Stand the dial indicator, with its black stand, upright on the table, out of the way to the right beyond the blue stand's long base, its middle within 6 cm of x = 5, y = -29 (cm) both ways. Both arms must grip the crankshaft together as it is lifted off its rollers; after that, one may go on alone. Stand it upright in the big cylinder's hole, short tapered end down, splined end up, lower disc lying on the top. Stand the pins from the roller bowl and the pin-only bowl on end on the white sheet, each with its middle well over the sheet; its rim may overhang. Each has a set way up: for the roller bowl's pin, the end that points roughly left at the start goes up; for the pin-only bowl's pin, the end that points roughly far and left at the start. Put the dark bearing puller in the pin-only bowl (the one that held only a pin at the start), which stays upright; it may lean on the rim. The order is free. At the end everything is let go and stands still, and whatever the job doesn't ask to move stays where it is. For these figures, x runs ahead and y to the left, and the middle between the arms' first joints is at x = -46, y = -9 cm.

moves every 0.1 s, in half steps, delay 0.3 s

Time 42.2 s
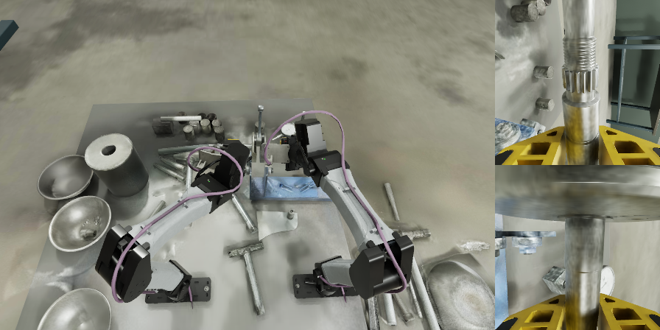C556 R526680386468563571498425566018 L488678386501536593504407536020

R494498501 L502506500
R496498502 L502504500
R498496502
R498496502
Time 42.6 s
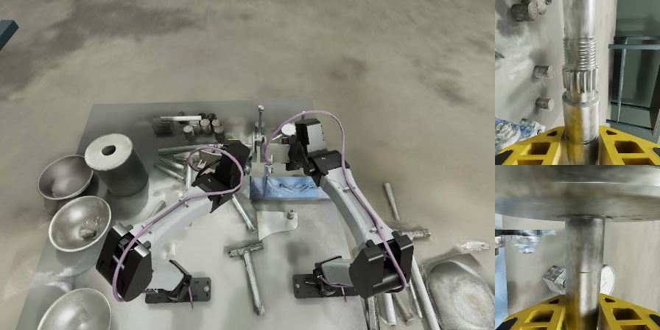C556 R526680386468563571498425566018 L488679386501536593504407536020

R496496502
R498498502
R498496502
R482490503499500514490 L484478495497498510490
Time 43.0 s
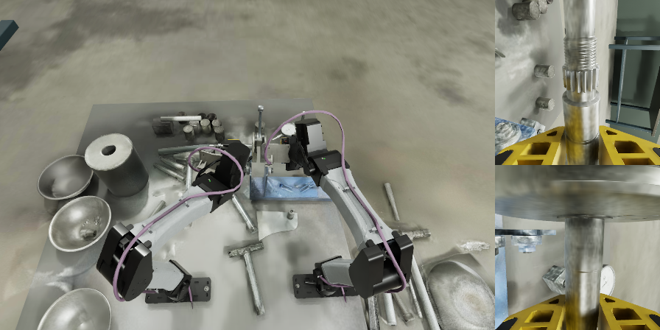C556 R526680386468563571498425566018 L488679386501537593503407536020

R462482501498498526490 L467456489496496522490
R446474500497496536490 L453434488495494534490
R434466501497494542490 L443418485497492540490
R424460502498492546490 L435408483499490542490
R417456503500488546490 L431404480498490544490
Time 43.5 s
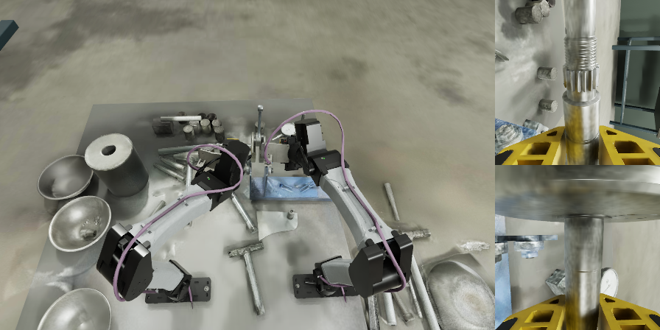C556 R524680385465563569504428569018 L486677386499540592508409540020

R412458501500488548490 L430404476498490544490
R408458500500488548490 L428406474500490544490
R408464500500488548490 L432412474500492546490
R408472500500488550490 L436416475498492548490
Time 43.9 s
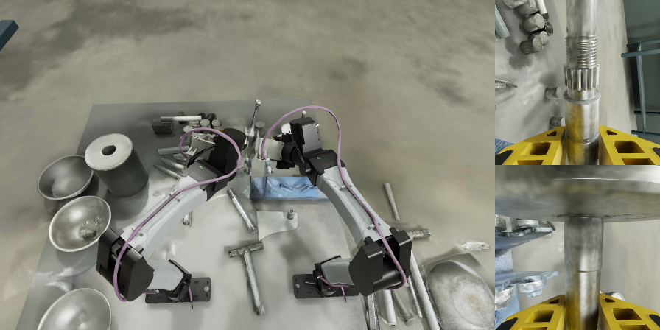C556 R515677385452557566517432571018 L478667386488542590525414544020

R416484499498488552490 L446428475498490550490
R422494498496488554490 L456438476496490550490
R432506498494490550490 L465452481494492548490
R436510499492492548490 L473458484492492548490
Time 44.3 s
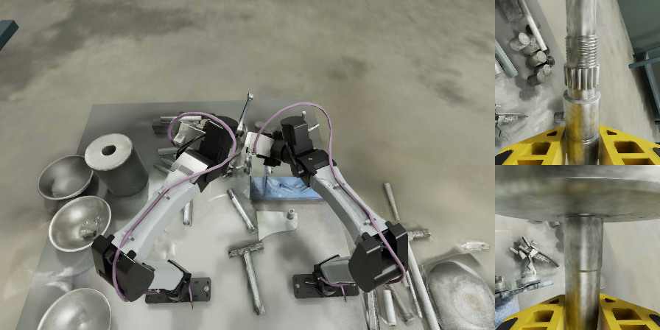C556 R502673385438546564528437573018 L469655384476539589540421546020

R440510499492492546490 L477462486492494548490
R440508499492494544490 L479460484494494546490
R442504499494494544490 L481460484494494546490
R442504497493494542490 L483460483494494546490
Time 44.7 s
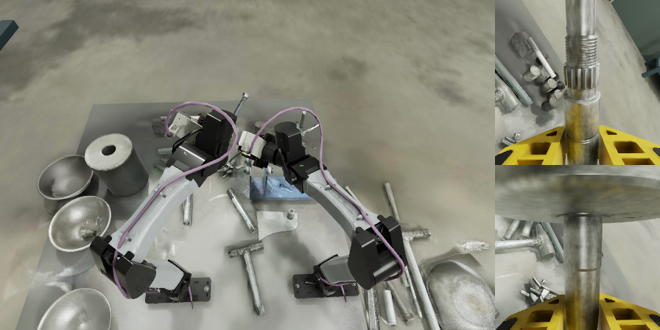C556 R493674385426533559538447576018 L464650383465536586554432550020

R444504497493494542490 L485464485492494544490
R446504496493496542490 L487466485492496544490
R446506494491496541490 L489468485492496544490
R448504494491498539490 L491470485493498542490
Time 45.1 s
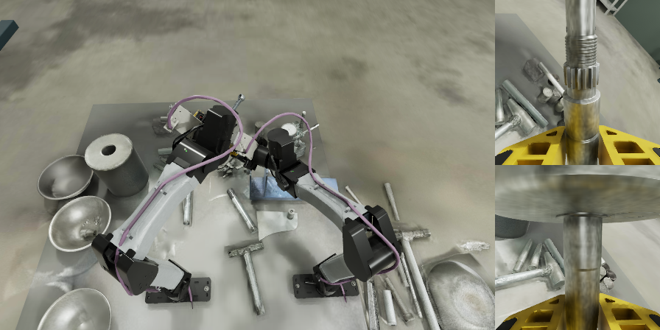C556 R484674385419520556544456579018 L460645383455530584563444554020

R450504496493498540490 L495468488493498542490
R452506496493500540490 L497470488493498542490
R452510494491500541490 L497472490490498543490
R454512494491500539490 L497472490490498543490
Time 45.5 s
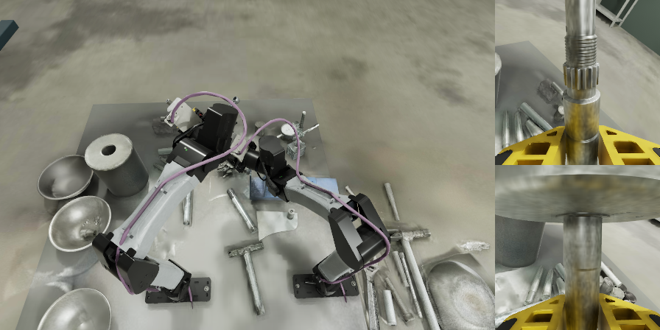C556 R475675384415506552547467582018 L457642382447524581570458558020

R456516494491502537490 L499476490493498542490
R458518495491502535490 L497476490493498540490
R458518493491502531490 L495474488495498538490
R459514491494502530490 L493466483495498536490
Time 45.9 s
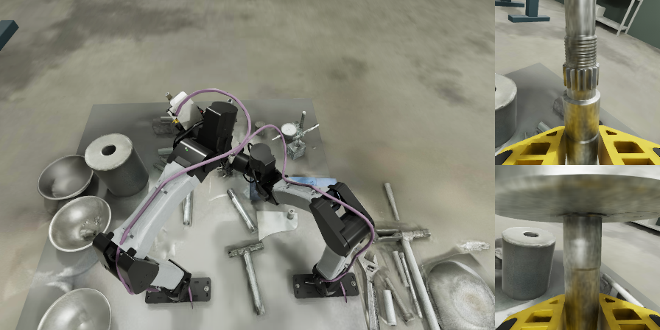C556 R466675383413491548549480585018 L455639382441517579575474561020

R459510491496500528490 L490460479497498532490
R457508490496500526490 L486454477500496530490
R457508488498500522490 L486454475502496528490
R459514489498502520490 L486454475502498526490
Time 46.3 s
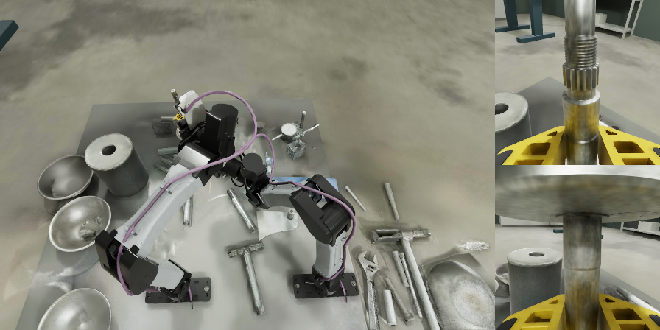C556 R459676383415478548551493586018 L455639384438511578577491563020

R473524492499504512519 L490456477503500518490
R486536497500506504519 L494458479503502510490
R498548502498508496530 L496460482506504504490
R491608517482510476515 L494454481508504501490
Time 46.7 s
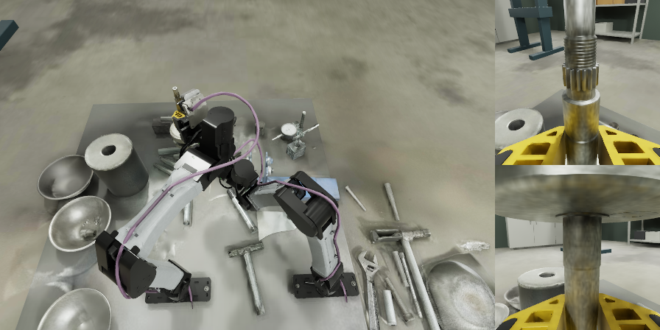C556 R453674381418466545548501588020 L453637383434504575575503566020

R505638514473512466508 L483454489510500499490
R528644506473514464500 L470456496508494501490
R525642508471514463500 L474456496508494501490
R538628501471514463500 L468454501510490499490
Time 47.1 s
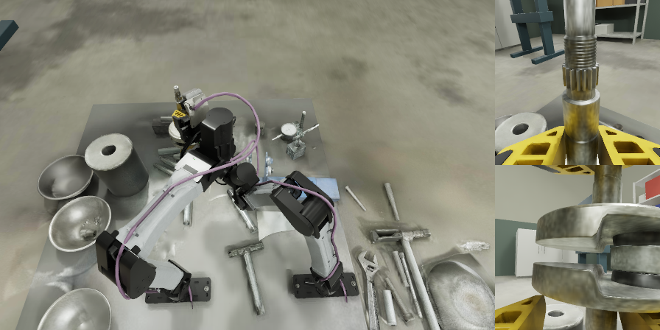C556 R454663377422449538545497589050 L454637383435503576576505565020

R552612496473514468500 L466448503512490497490
R570608498473514464500 L449440510516484497490
R578598504477512462500 L430430516518478496490
R579592513477512458500 L416420517522472496490
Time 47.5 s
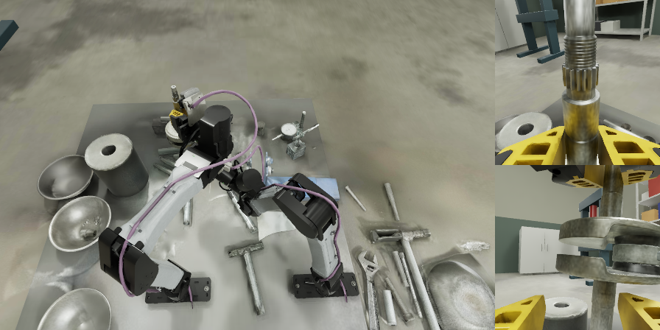C556 R460666371420452537544497590050 L450640386431504572572509568020

R575600516474510454500 L411412513524472496490
R568616522466508449500 L413410505526472496490
R533646533458508448500 L443410489526482498490
R500672546448508448500 L470410477524492498490
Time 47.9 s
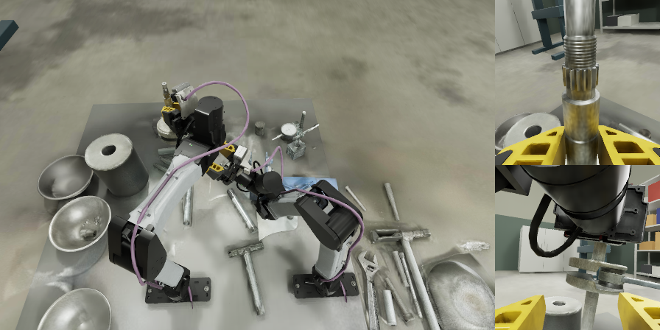C556 R475658367421449534545489589050 L439643394422505562562511577020

R475690554440510449500 L491410469524498498490
R473692558438512451500 L501410468524500498490
R477686558440514453500 L501410468524500498490
R479684558442516455500 L499410468522500498490
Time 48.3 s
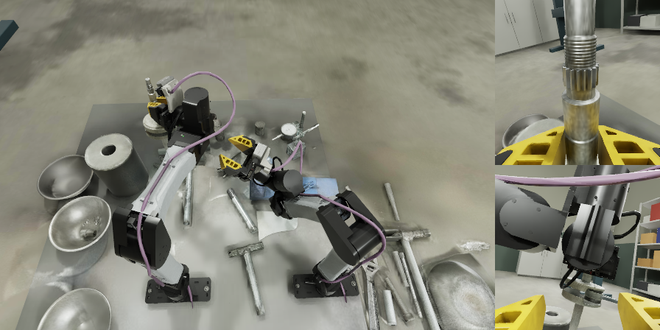C556 R483652364419448529544481588050 L431643397417504556556510582020

R481670557445514457500 L497416468522500496490
R482646551451512462500 L493430469520498496490
R513608539459508464500 L463452483516490497490
R540574525465504467500 L438472497512482499490
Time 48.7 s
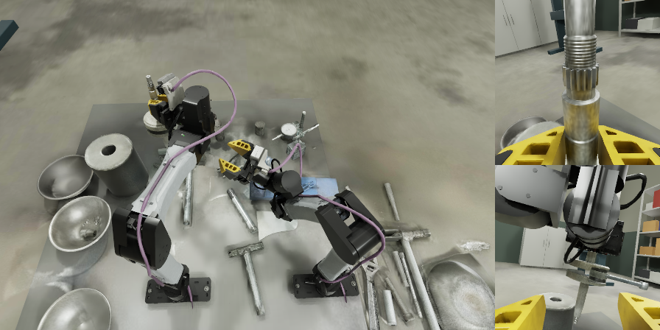C556 R482662366417457535544485588050 L432638397418502557557508582020

R565550515470502469500 L420488517510478499490
R570528502476496472500 L409500529508476501490
R565530493476492474500 L416514543504478500490
R563544491470490471500 L425530556500486502490
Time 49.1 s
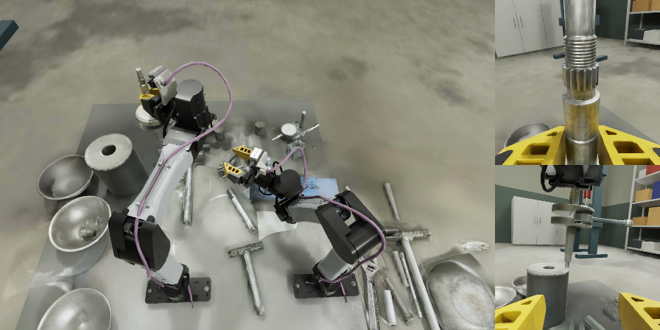C556 R488669371416469544549489586050 L425630393413499549549502587020

R563552491466490473500 L432540567498492502490
R563550489464490475500 L432542567498494502490
R563548485462490477500 L431538562500496502490
R564548483460492479500 L423534554502496502490
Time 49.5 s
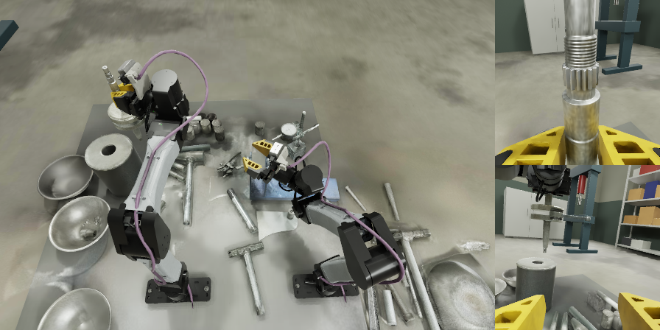C556 R502665371415474546551484584050 L409629392404498529529499596020

R564546481459494483500 L418530547502494502490
R564542481459496485500 L416526543502494502490
R566538479459496489500 L418526541502496502490
R566532477458498493500 L419530537502498504490
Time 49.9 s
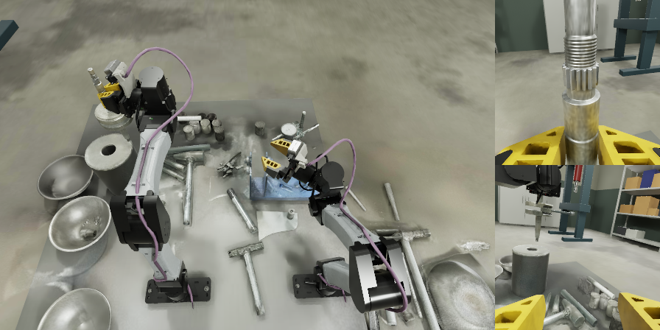C556 R515663370415482550553482583050 L396632394401497517517500599020

R564522477460500495500 L419534535502498504490
R538518479466496499500 L443530539
R534516479466496501500 L447528540500506502490
R532520481466496503500 L451524538500508502490
